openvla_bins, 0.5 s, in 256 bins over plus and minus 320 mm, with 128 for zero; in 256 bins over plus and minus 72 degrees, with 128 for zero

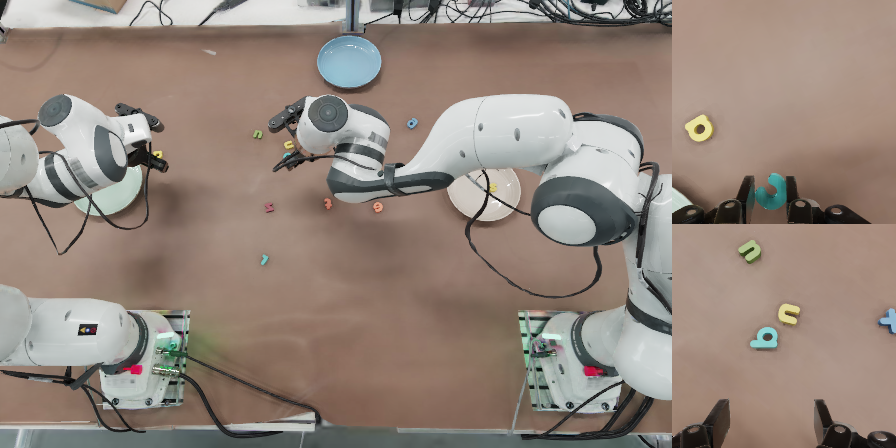R -83 -176 1055, -20 6 98, 78 -59 20, 60. L -472 -154 1072, 12 13 98, 91 38 -16, 23. Camera 1036, -2 -33 -94

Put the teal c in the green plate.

124 128 135 128 128 128 178 72 131 136 128 127 126 0
